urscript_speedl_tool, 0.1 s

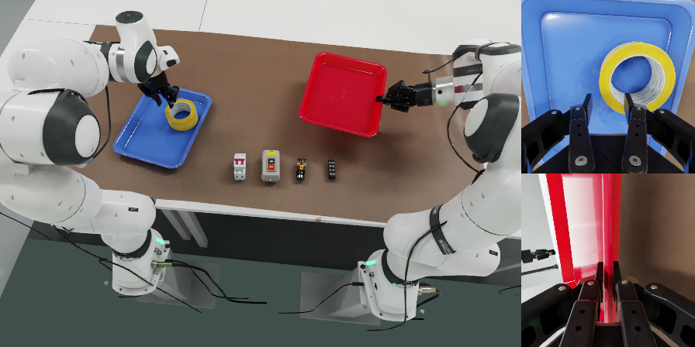R 427 855 721, -83 51 24, 48 86 -15, 11. L -320 891 724, 2 100 -1, 97 -2 -24, 42. Camera 988, 2 89 45, 100 -2 0

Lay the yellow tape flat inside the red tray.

speedl(in_tool([0.000, 0.000, 0.000, 0.00, 0.00, 0.00]), a=5) # right
rq_move(255) # right
speedl(in_tool([-0.001, 0.004, -0.001, 0.03, 0.00, 0.00]), a=5) # left
rq_move(132) # left
